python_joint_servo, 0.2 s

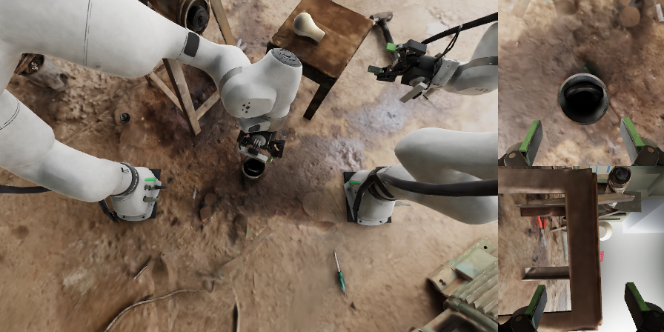R joints -52 5 21 -150 75 87 117, 408 -410 249, 29 96 -3, 1 3 100, 91. L joints -19 19 -55 -122 -4 119 131, 88 -18 159, -37 14 -92, 36 93 0, 91. Camera -81 2 809, 20 1 -98, 2 -100 -1
right.servo_j([-0.914, 0.086, 0.370, -2.625, 1.317, 1.524, 2.037])
right.gripper.move(0.091)
left.servo_j([-0.335, 0.326, -0.961, -2.133, -0.075, 2.078, 2.283])
left.gripper.move(0.091)

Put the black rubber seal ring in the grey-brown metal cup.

right.servo_j([-0.914, 0.086, 0.370, -2.625, 1.318, 1.524, 2.037])
left.servo_j([-0.321, 0.307, -0.972, -2.143, -0.087, 2.071, 2.293])
